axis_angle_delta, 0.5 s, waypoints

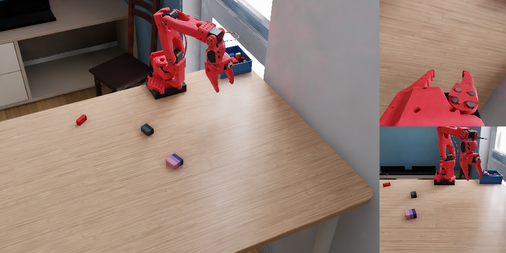R 106 -137 78, 7 -9 -99, 98 21 5, 43. Camera -429 -1102 857, 32 70 -64, 91 -41 0

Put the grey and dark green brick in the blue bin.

position: -13.0 -4.0 -0.4; rotation: 0.08 0.01 -1.00 45.7; gripper: 4.4
